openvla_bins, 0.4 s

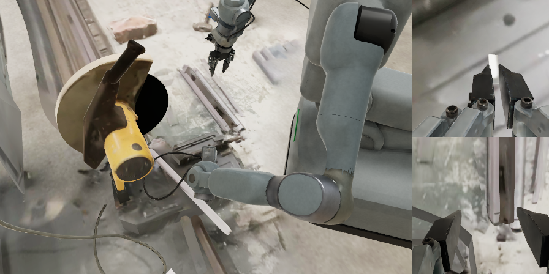R 46 -248 1272, -13 53 84, 87 -35 35, 51. L 16 127 1216, 5 5 100, 100 6 -5, 7. Camera 1096, 0 -65 -76

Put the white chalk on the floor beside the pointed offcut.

128 128 128 128 128 128 128 127 111 103 127 128 128 0
